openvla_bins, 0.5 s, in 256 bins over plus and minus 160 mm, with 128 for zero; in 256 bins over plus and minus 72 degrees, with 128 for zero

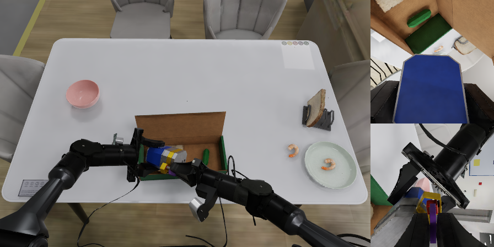R -23 121 679, -88 -22 42, -20 -64 -74, 4. L -81 94 763, 82 6 56, 18 -97 -16, 53. Camera 896, 1 -49 -87

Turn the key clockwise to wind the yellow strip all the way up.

130 119 128 58 112 161 0 128 128 128 128 128 128 131
